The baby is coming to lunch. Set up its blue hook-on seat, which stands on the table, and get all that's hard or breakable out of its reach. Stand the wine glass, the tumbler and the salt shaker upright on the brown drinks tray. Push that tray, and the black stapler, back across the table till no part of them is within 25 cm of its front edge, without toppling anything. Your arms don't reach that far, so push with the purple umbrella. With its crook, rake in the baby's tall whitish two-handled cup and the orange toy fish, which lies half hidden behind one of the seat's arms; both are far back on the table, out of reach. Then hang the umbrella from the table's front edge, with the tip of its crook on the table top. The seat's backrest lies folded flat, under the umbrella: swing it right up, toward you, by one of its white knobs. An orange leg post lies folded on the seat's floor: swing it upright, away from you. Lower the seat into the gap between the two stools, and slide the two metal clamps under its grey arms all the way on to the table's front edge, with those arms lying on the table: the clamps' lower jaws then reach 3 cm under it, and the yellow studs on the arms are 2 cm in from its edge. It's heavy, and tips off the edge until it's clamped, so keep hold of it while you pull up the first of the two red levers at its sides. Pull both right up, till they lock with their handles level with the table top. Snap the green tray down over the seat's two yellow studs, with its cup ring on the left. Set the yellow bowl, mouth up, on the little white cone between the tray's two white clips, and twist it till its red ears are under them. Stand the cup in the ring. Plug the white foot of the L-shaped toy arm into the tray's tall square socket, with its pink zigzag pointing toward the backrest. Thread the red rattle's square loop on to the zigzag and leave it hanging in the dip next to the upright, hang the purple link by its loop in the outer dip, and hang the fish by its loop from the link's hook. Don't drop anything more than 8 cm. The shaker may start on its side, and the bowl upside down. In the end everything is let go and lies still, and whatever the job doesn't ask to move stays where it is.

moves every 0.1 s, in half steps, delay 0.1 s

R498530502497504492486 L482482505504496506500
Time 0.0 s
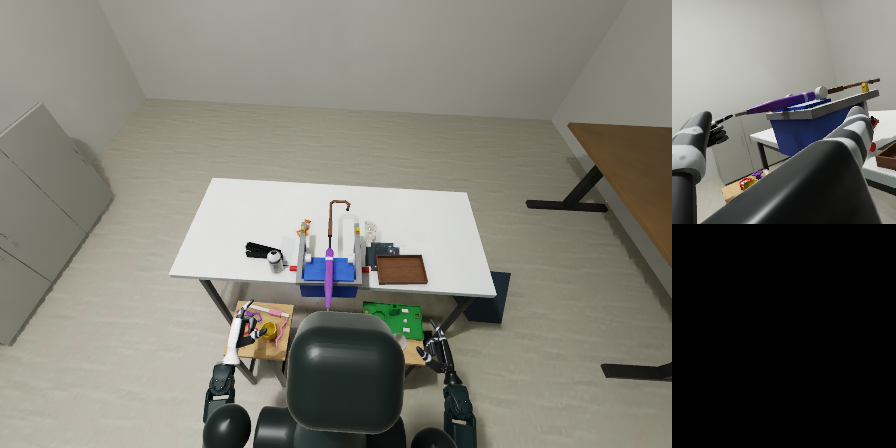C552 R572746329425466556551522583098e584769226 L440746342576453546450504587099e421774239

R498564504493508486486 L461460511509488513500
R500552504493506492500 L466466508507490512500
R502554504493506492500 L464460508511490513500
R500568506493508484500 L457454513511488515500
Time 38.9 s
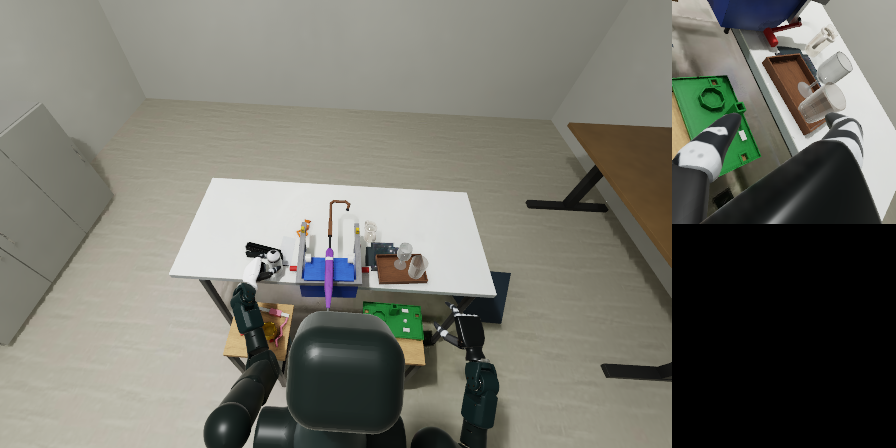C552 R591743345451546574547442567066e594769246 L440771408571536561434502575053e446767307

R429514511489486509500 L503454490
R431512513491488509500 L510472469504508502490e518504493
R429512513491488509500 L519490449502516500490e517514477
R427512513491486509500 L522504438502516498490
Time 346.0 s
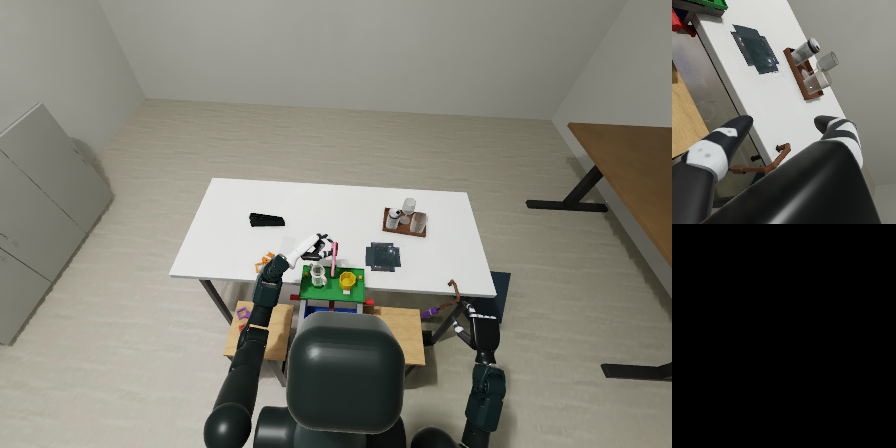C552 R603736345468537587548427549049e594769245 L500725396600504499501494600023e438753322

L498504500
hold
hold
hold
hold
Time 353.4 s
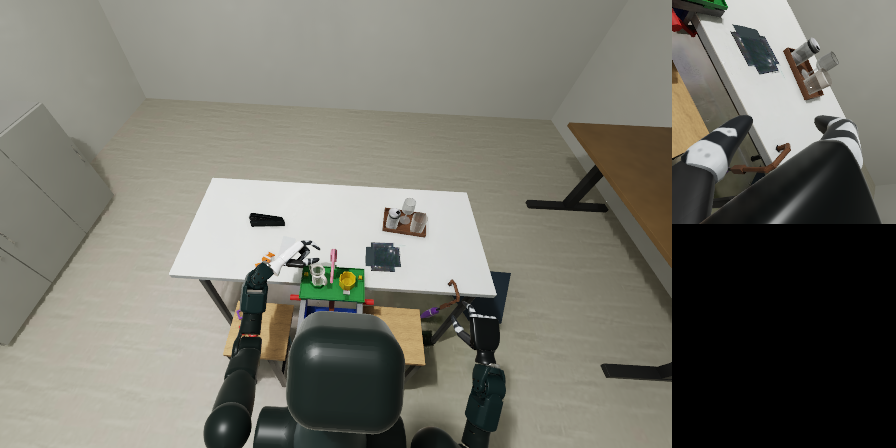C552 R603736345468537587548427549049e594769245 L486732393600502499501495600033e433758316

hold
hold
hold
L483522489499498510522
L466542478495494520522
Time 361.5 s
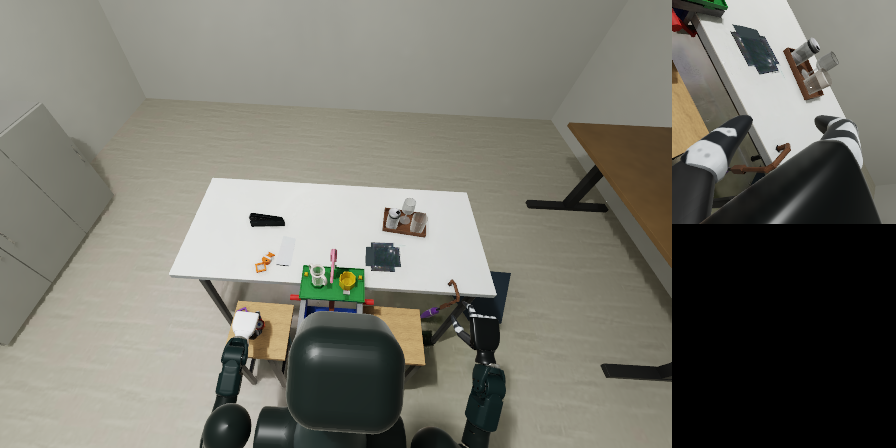C552 R603736345468537587548427549050e594769245 L429801354525591533479471594039e419776257

L546456497529524510490
L540458497529524512490
L540458497529522512490
L544456497529522512490
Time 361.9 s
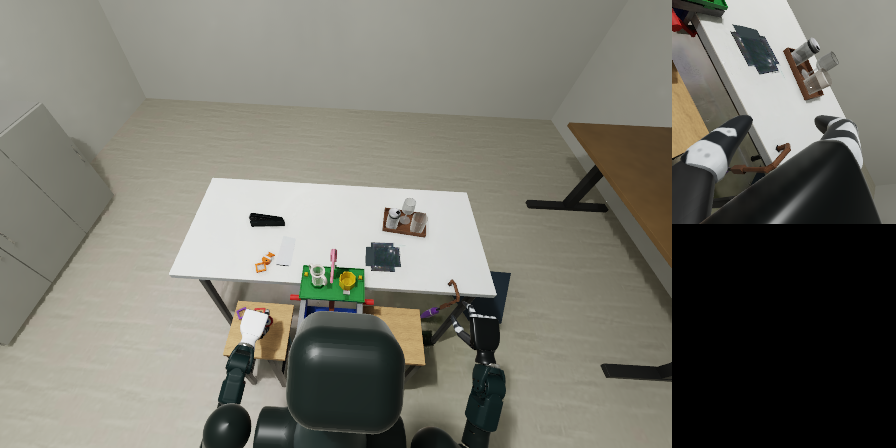C552 R603736345468537587548427549050e594769245 L439792355525584548497451587039e419776252

L544456497529522512490
L542458497529524510490e475490492
L544454501529522510490e472490500
L542452503531522512490
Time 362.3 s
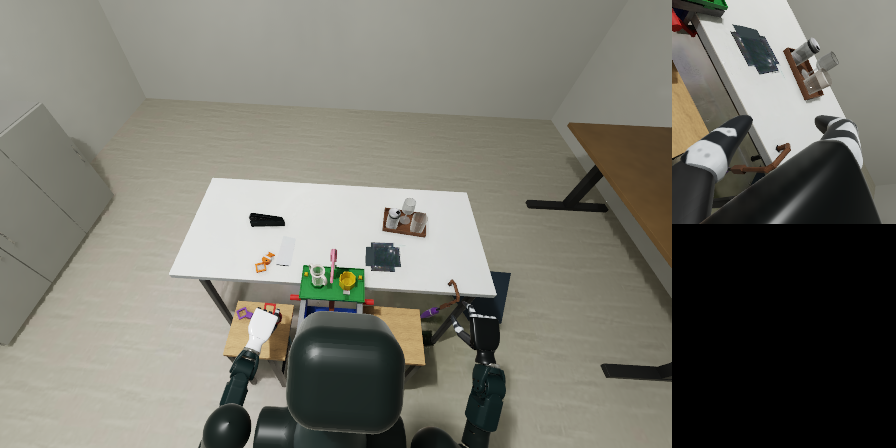C552 R603736345468537587548427549050e594769245 L448784355528575560515435574039e418775250

L546448503531522512490
L546450503529522512490
L548448505531524510490
L548448505531524512490
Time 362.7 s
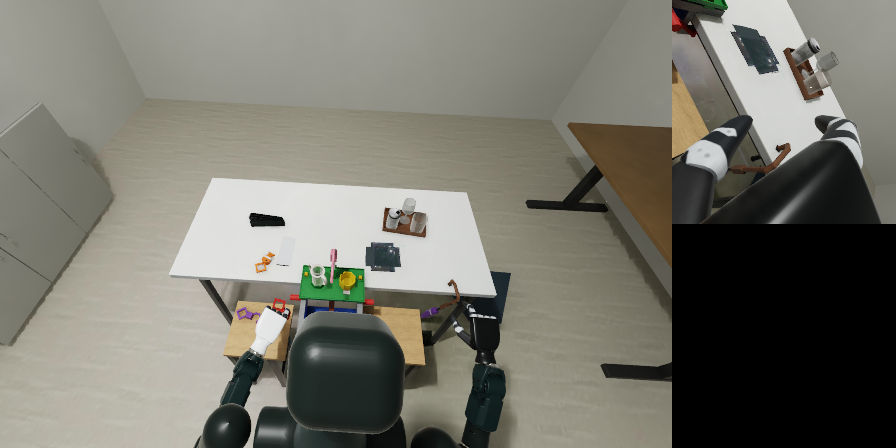C552 R603736345468537587548427549050e594769245 L457775355532564570530423556039e415774251

L546454505529522512490
L548454505529522512490e477492540
L551450507531524512490e475492546
L553446507531524512490
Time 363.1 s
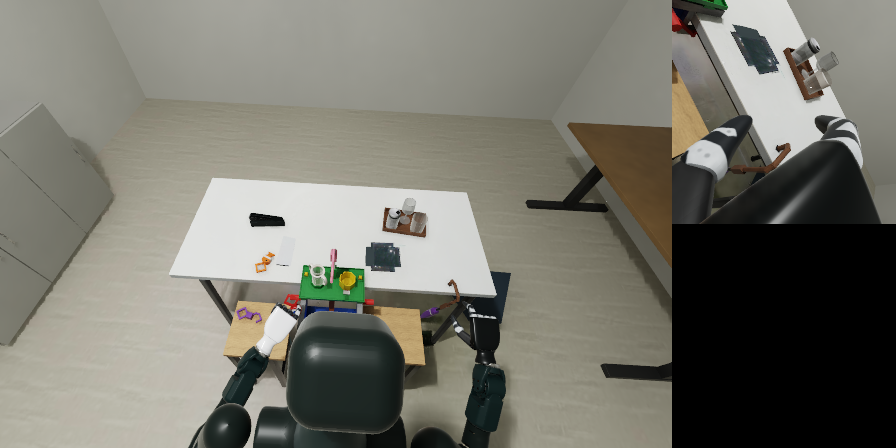C552 R603736345468537587548427549050e594769245 L468766355539552576544417534039e413774257

L551444509531522512490
L553444507533522512490
L553444507533524512490
L557444506531524512490
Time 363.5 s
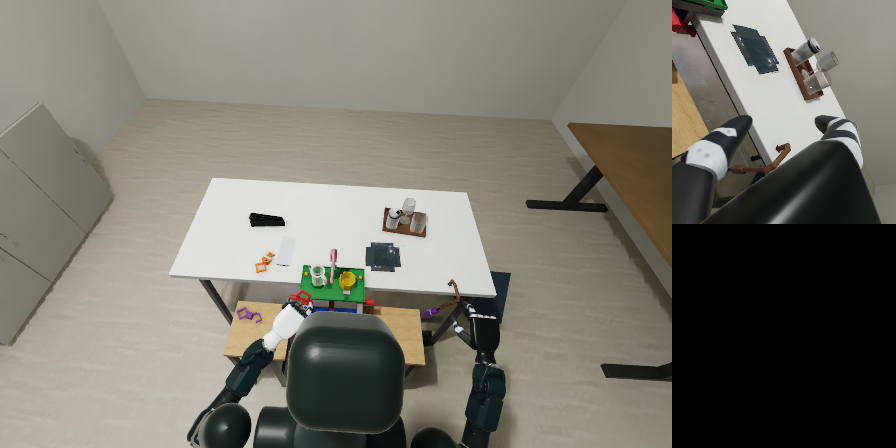C552 R603736345468537587548427549050e594769245 L478755356548538579554416508039e411773266

L553444509531522512490
L553444509531524512490e487478579
L553444509531524512490e487474583
L553442511533522512490
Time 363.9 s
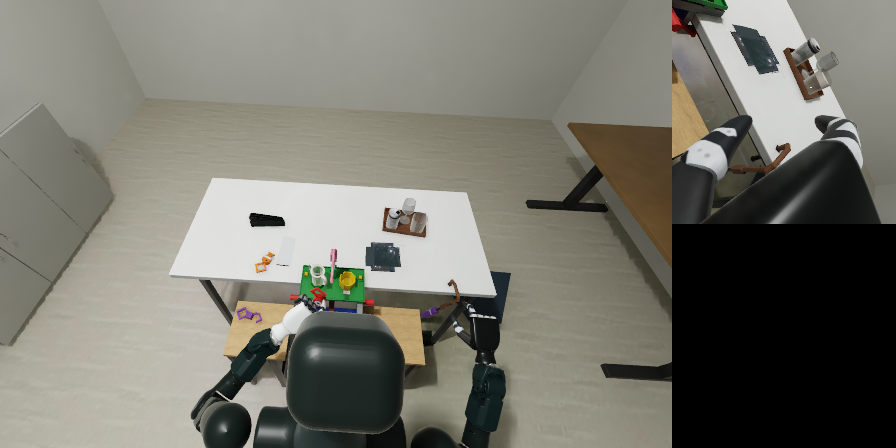C552 R603736345468537587548427549050e594769245 L490746356559527576559422482039e411771279

L545446509527516508490
L537454508520512507490
L520472505512508503490
L506488504506504502490
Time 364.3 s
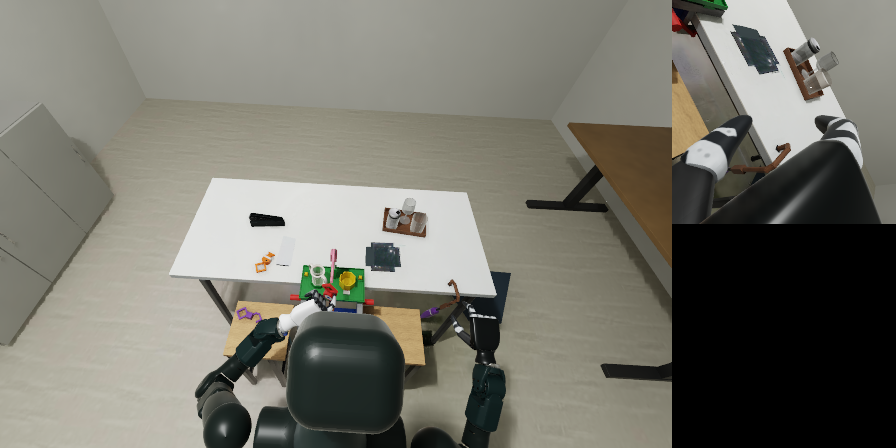C552 R603736345468537587548427549050e594769245 L498737357565518574561429464039e411767290

L498498504
L498498504
L498496504
L498496502
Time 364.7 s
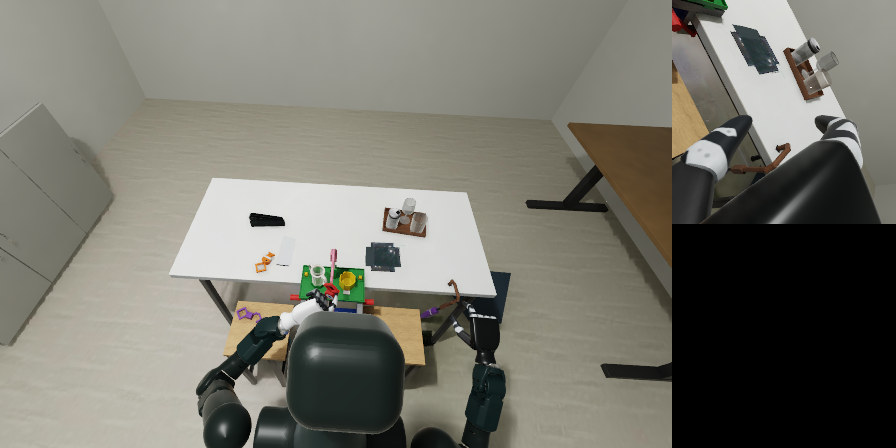C552 R603736345468537587548427549050e594769245 L498737357566518573560430462039e411767292

hold
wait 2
L497498510498500502490
L493498520
L494498530
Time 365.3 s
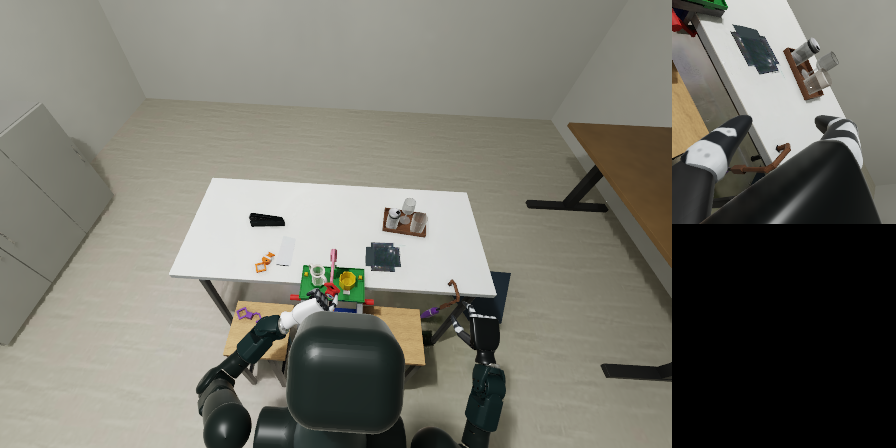C552 R603736345468537587548427549050e594769245 L498737358566519573561430462039e411766293

L498498534
L500500536
L502500536e504486528
L504500536e504486528
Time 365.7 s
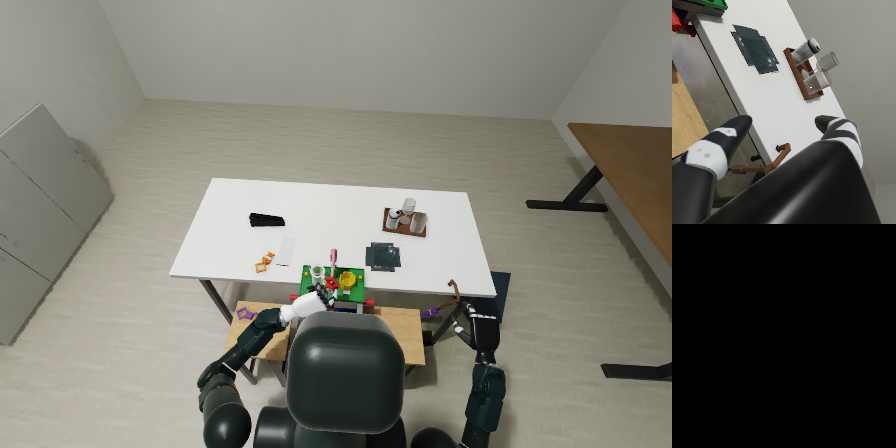C552 R603736345468537587548427549050e594769245 L498738364566520573562431463039e412764297

L504496536
L502494536
L500488536
L502486536
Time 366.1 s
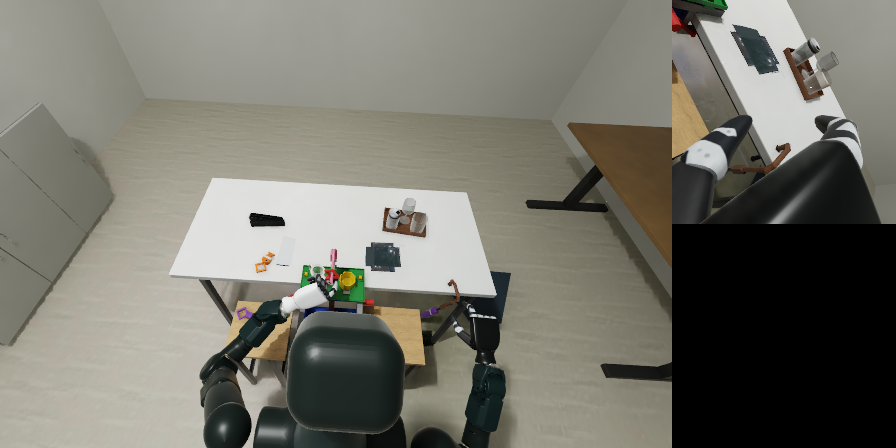C552 R603736345468537587548427549050e594769245 L498738371566520573562431463039e413762302

L504490534
L504496534
L502500534
L501500522
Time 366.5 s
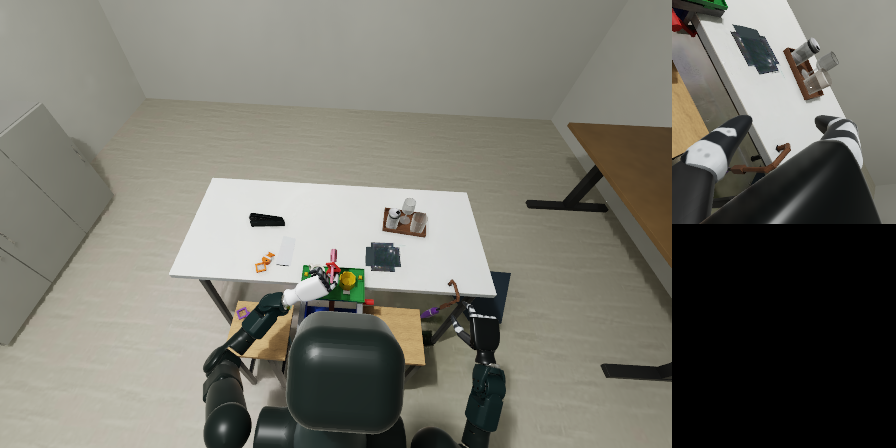C552 R603736345468537587548427549050e594769245 L499738378566521572562431463039e415760306

L501502516
L503506514
L501508516
L501510510
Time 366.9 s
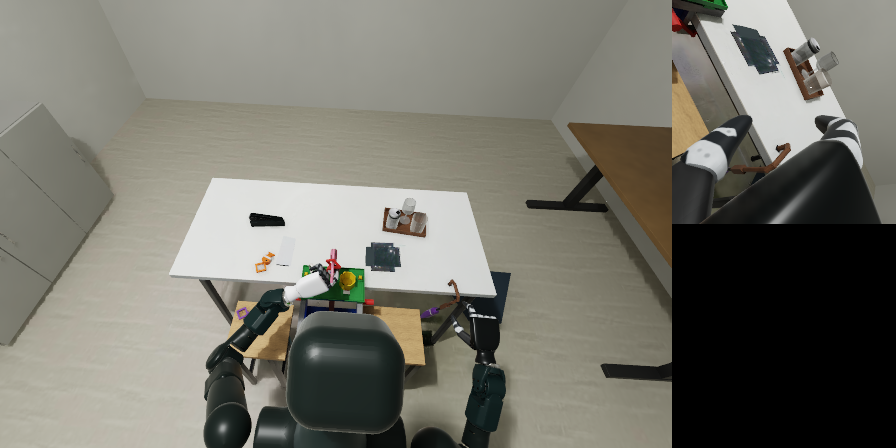C552 R603736345468537587548427549050e594769245 L499739381566520572562431463039e416759308

L500510504
L500514500
L500514500
L500510500
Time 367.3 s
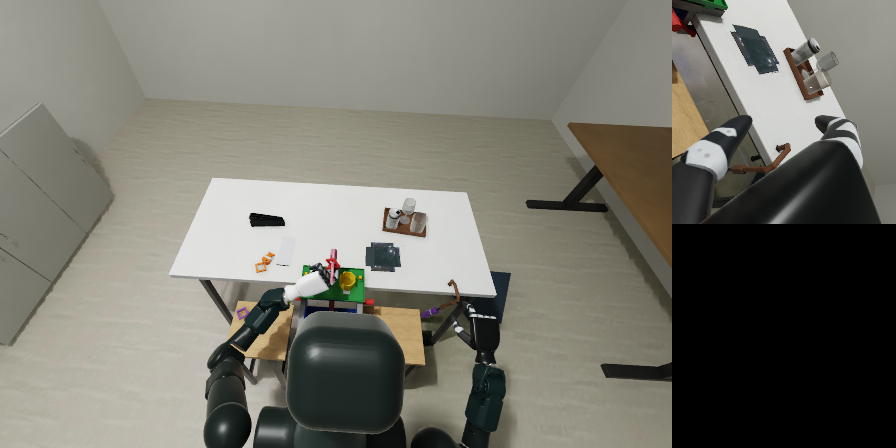C552 R603736345468537587548427549050e594769245 L499740382566519573562431462039e417759309

L500504500
hold
hold
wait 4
L500502500500500500523
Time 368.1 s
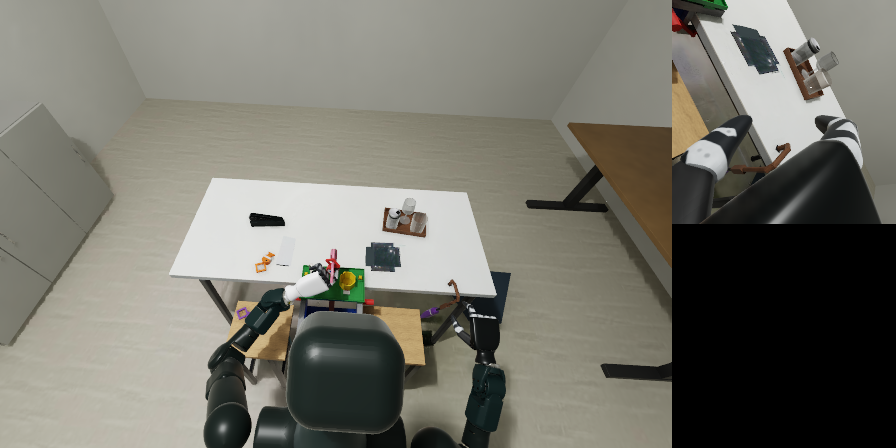C552 R603736345468537587548427549050e594769245 L499740382566519573561431463039e418760308

L500502500500500500523
L500500500500500500510
hold
hold
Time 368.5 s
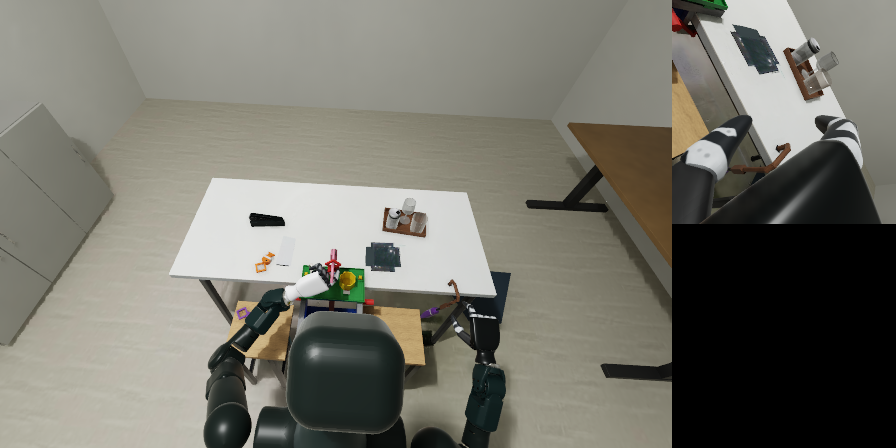C552 R603736345468537587548427549050e594769245 L499740383566519573561431462050e418760308

hold
L487500483
L474498468
L476498475
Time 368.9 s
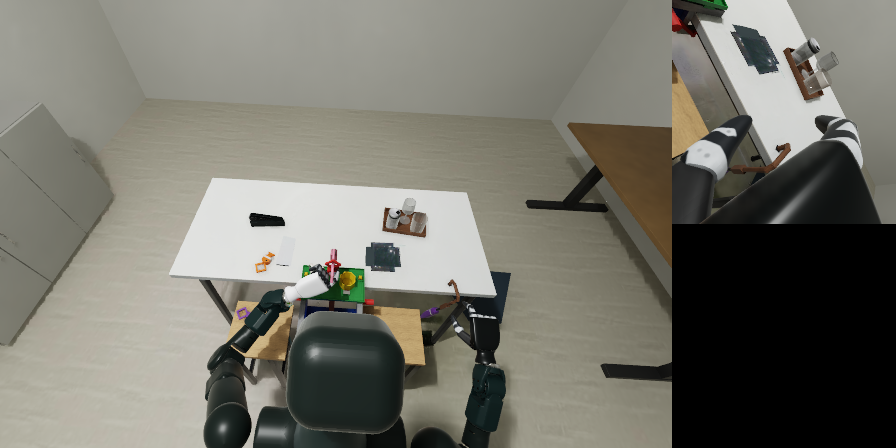C552 R603736345468537587548427549050e594769245 L498740381566518573561431462050e417760307

L478502477
L480500473
L480498471
L483500479
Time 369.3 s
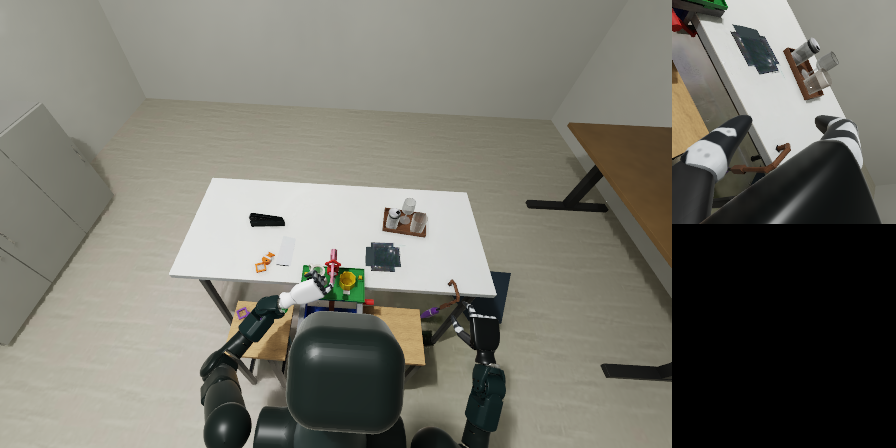C552 R603736345468537587548427549050e594769245 L495740375566519573561431462050e412761303

L489500487
L489500489
L489498489
L489498487
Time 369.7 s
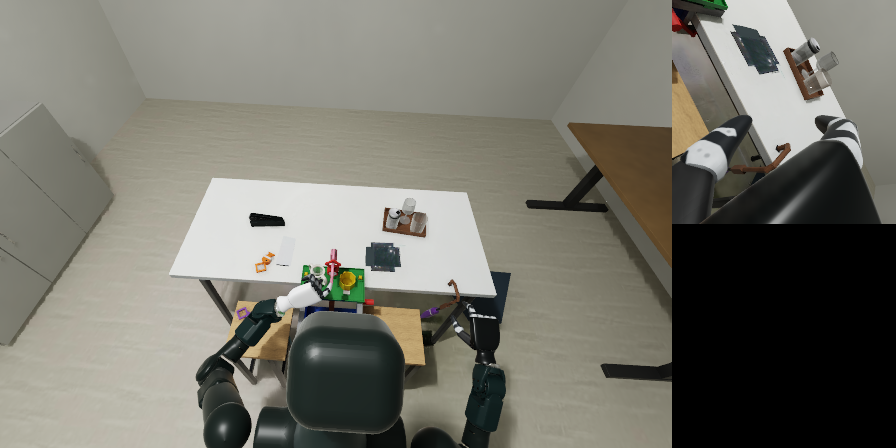C552 R603736345468537587548427549050e594769245 L493741372566519573561431462050e410762300

L489498487
L489498487
L491498493
L494498496
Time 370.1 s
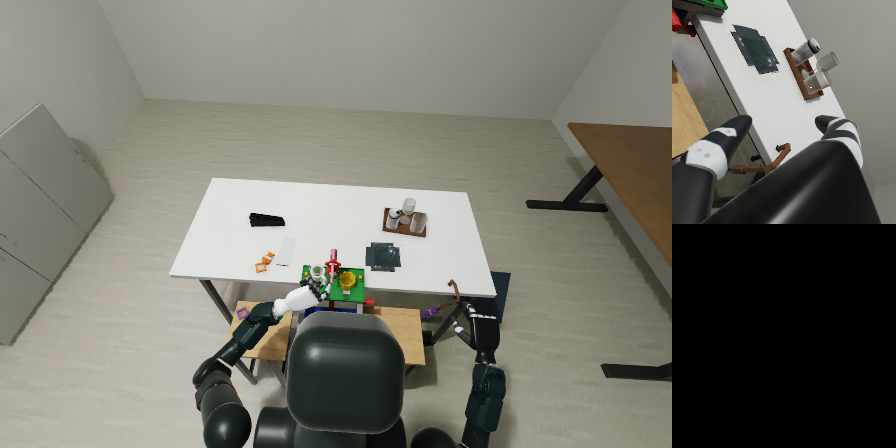C552 R603736345468537587548427549050e594769245 L492740370566519573561431462050e408762298

L496498500
L496498500
L496498500
hold
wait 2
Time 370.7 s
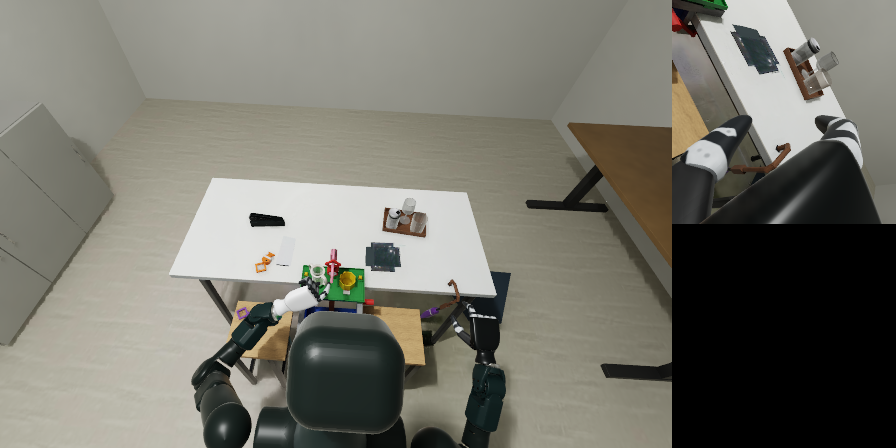C552 R603736345468537587548427549050e594769245 L491740370566519573561431462050e408762297

hold
L482516501490492501490
L466530502482486501490
L452546499476482504500
L446552498474480504500
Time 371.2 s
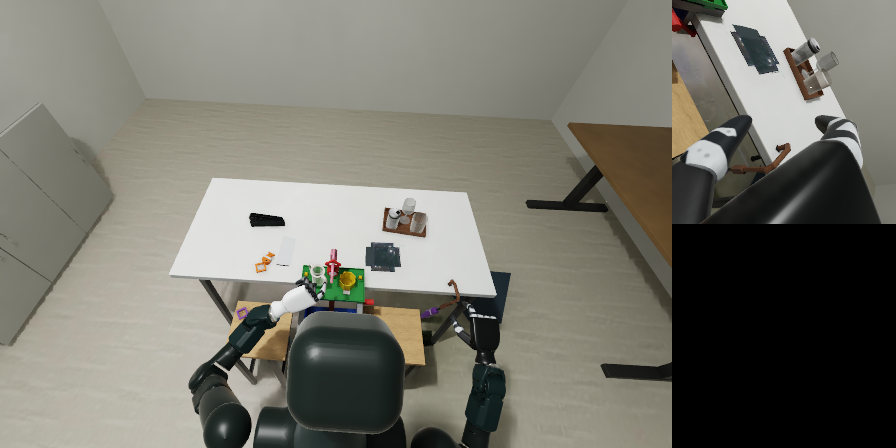C552 R603736345468537587548427549050e594769245 L487744370561525575564428472046e406762294

L456540497480486503500
L456540497480486501500
L450544499476482502500
L458540499480486503500e472490476
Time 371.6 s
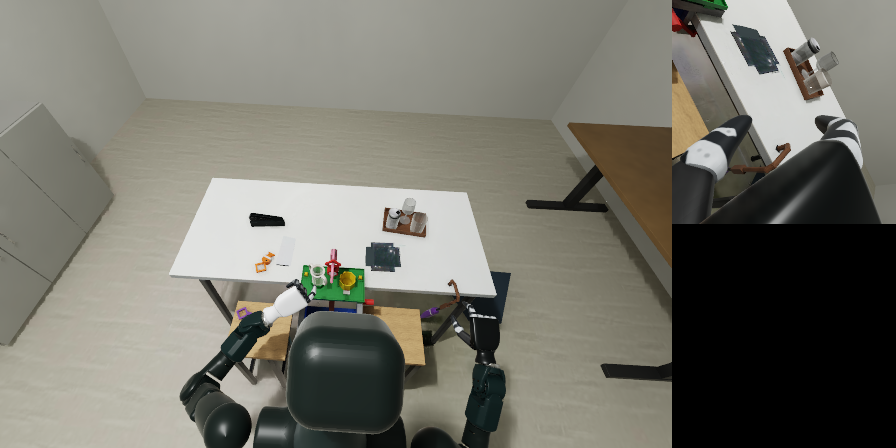C552 R603736345468537587548427549050e594769245 L477752370552538576567426492046e401763287

L458540497480486503500e470486478
L450546499476482504500
L462538496480486503500
L460540497480486503500
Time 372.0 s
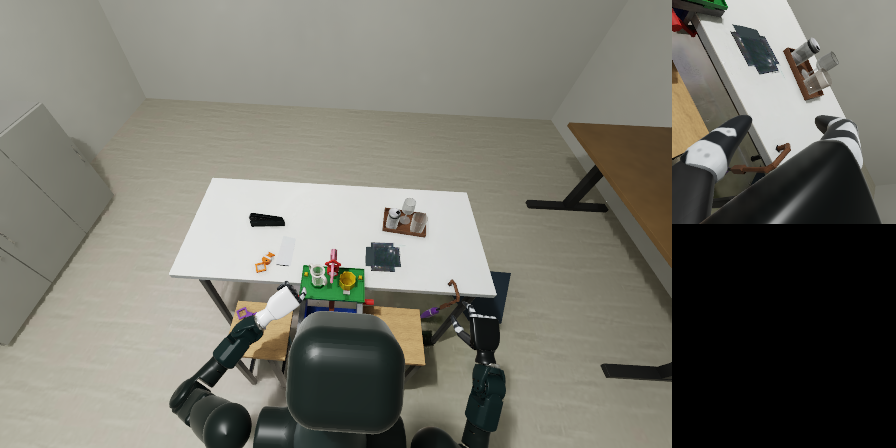C552 R603736345468537587548427549050e594769245 L468760371542551575568428511046e397761282

L452544499476484502500
L458538501480486501500e477484487
L456538501480486503500e475482492
L450546501476482504500
